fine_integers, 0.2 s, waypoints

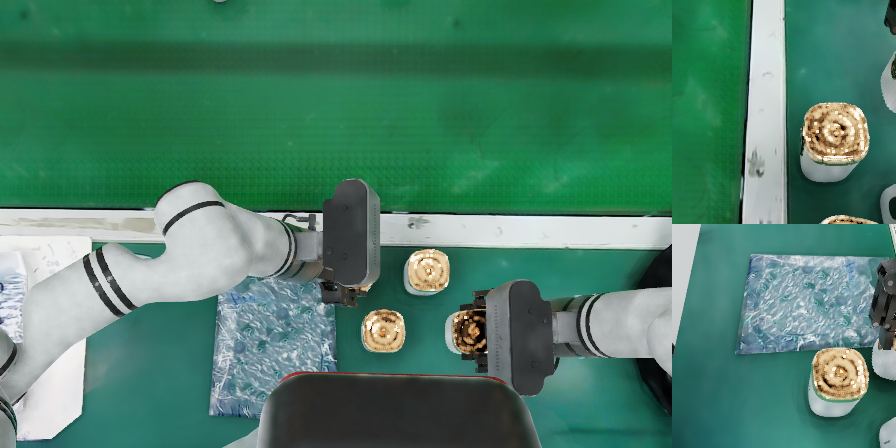R 160 -135 123, -1 42 -91, 100 3 0, 49. L 232 -2 87, 0 -42 -91, -100 0 0, 51. Camera 134 19 1059, 15 0 -99, 2 -100 0
16001,-13541,12304,-19512,-20122,-4265,4882,23206,-165,8740,19840,-19797,4379,5067

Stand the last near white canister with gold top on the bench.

16055,-12262,8790,-19836,-19840,-4388,3779,23171,-1911,7922,19830,-19794,4429,3846
